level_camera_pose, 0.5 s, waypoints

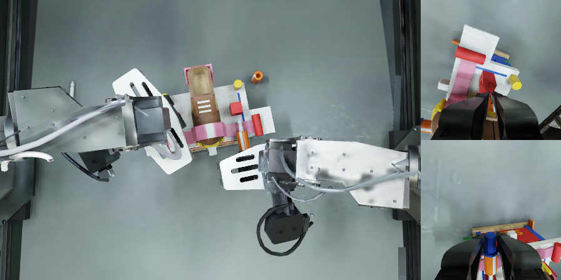R 63 592 0, -22 98 -3, -96 -22 -17, 13. L -66 559 81, 9 98 16, -52 -9 85, 0. Camera 714, -1 100 7, 100 1 0
R516648250478598497404478483013 L483640270509598516448491585000

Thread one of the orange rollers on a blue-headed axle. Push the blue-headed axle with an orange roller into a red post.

R515648251478598496404478484000 L482642269508598516448491585000
